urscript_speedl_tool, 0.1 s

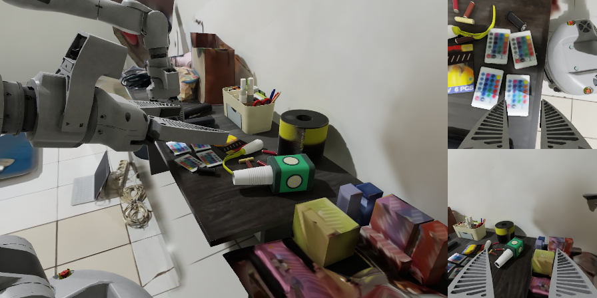R -44 211 474, 72 34 61, 64 2 -77, 119. L -175 455 953, 11 98 -19, -85 -1 -52, 63. Camera 514, 0 48 88, 100 0 0

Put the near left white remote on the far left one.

speedl(in_tool([0.000, 0.000, 0.000, 0.00, 0.00, 0.00]), a=5) # right
rq_move(2) # right
speedl(in_tool([-0.007, -0.013, 0.050, 0.00, 0.00, 0.00]), a=5) # left
rq_move(123) # left
